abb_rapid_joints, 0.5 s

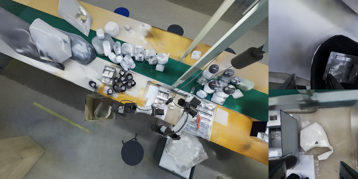R joints -12 87 103 -79 -13 -9, 333 -295 288, 46 13 -88, 2 -99 -13, 60. L joints -69 111 79 -37 -3 -103, 163 -146 53, 17 -30 -94, 53 -77 35, 34. Camera -29 76 1343, 25 10 -96, 42 -91 2
T_ROB_R: MoveAbsJ [-12.3,87.4,102.7,-79.2,-12.9,-8.6], vmax, fine, tool0;
T_ROB_R: g_MoveTo 60.4;
T_ROB_L: MoveAbsJ [-69.1,111.4,78.6,-37.1,-3.1,-102.7], vmax, fine, tool0;
T_ROB_L: g_MoveTo 34.4;

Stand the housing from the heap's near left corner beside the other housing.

T_ROB_R: g_MoveTo 60.2;
T_ROB_L: MoveAbsJ [-67.9,99.6,78.2,-47.2,-3.4,-103.4], vmax, fine, tool0;
